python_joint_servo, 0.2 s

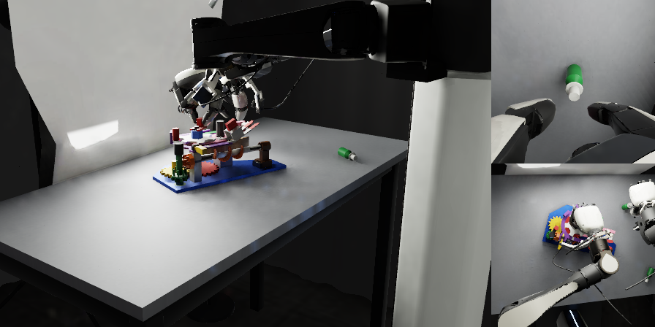R joints -12 -88 102 -57 -31 -17, 620 -175 101, 0 -19 -98, 100 2 -1, 32, tips -12 -101 80, -12 -43 86, -23 -74 14, -41 -74 7, -58 -73 -5. L joints 11 -96 77 73 75 -21, 524 50 138, 9 -16 -98, 95 31 4, 11, tips 13 -90 76, 14 -52 75, 18 -72 14, 35 -73 4, 53 -71 -3. Camera -527 1046 492, 64 -71 -31, -74 -67 0
right.servo_j([-0.216, -1.530, 1.779, -0.988, -0.543, -0.295])
right.gripper.move(0.032)
right.move_thumb(-0.012, -0.101, 0.080)
right.move_index(-0.012, -0.043, 0.086)
right.move_middle(-0.023, -0.074, 0.014)
right.move_ring(-0.041, -0.074, 0.007)
right.move_little(-0.058, -0.073, -0.005)
left.servo_j([0.197, -1.671, 1.337, 1.268, 1.306, -0.369])
left.gripper.move(0.011)
left.move_thumb(0.013, -0.090, 0.076)
left.move_index(0.014, -0.052, 0.075)
left.move_middle(0.018, -0.072, 0.014)
left.move_ring(0.035, -0.073, 0.004)
left.move_little(0.053, -0.071, -0.003)

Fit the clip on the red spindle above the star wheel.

right.gripper.move(0.038)
right.move_thumb(-0.012, -0.100, 0.080)
left.servo_j([0.200, -1.639, 1.308, 1.263, 1.295, -0.367])
left.gripper.move(0.002)
